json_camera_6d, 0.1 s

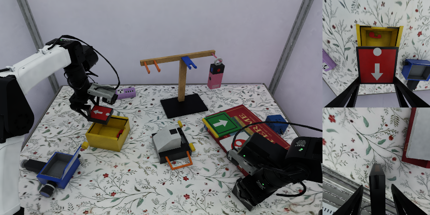R 256 249 609, -13 59 79, 85 -34 40, 56. L -257 9 764, 10 74 66, -18 67 -72, 70. Camera 647, -1 -76 -65
{"right": {"position": [0.256, 0.249, 0.609], "rotation": [-0.509, -0.727, 0.461, 0.851, -0.343, 0.397], "gripper": 0.056}, "left": {"position": [-0.257, 0.009, 0.764], "rotation": [0.979, 0.044, -0.199, -0.177, 0.668, -0.723], "gripper": 0.070}}

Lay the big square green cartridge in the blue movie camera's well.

{"right": {"position": [0.256, 0.249, 0.609], "rotation": [-0.509, -0.727, 0.461, 0.851, -0.343, 0.397], "gripper": 0.056}, "left": {"position": [-0.245, 0.023, 0.776], "rotation": [0.969, 0.030, -0.247, -0.210, 0.631, -0.747], "gripper": 0.056}}
